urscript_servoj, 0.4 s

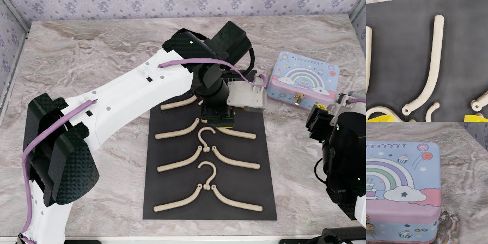R joints 4 58 14 19 23 10, 307 -349 124, 85 -34 -40, -36 -93 2, 53. L joints -48 124 115 -61 14 47, 307 -95 138, 4 -40 -92, -99 11 -9, 40. Camera 1 -1 704, 44 2 -90, 0 -100 -2
servoj([0.0668, 1.0152, 0.2454, 0.3313, 0.4005, 0.1692]) # right
rq_move(108) # right
servoj([-0.8353, 2.1642, 2.0065, -1.0562, 0.2368, 0.8171]) # left
rq_move(146) # left

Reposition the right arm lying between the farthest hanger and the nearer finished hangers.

servoj([-0.8632, 2.3232, 2.0816, -0.9791, 0.2757, 0.8642]) # left
rq_move(163) # left
